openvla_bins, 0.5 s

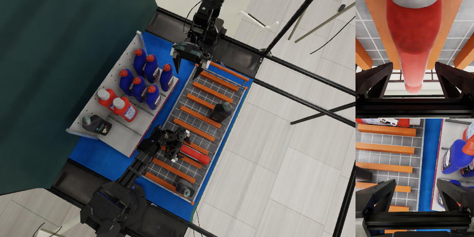R 34 -181 769, -23 72 66, -93 -36 7, 62. L 32 146 913, 45 39 80, 45 -88 18, 62. Camera 1029, 0 -21 -98

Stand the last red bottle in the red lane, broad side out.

128 128 128 128 128 128 254 131 131 135 129 128 128 251
